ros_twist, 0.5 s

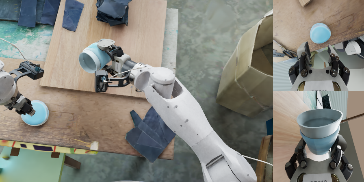R 575 188 89, 47 85 -21, 51 -7 86, 87. L 365 399 80, 0 0 -100, -43 -90 0, 59. Camera 154 23 930, 34 3 -94, 10 -99 0

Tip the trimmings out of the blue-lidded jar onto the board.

right_twist: {linear: {x: 0.055, y: 0.030, z: 0.012}, angular: {x: -0.76, y: -0.77, z: 0.08}}
right_gripper: {position: 0.066}
left_twist: {linear: {x: 0.001, y: 0.001, z: 0.003}, angular: {x: 0.00, y: 0.00, z: 0.00}}
left_gripper: {position: 0.051}
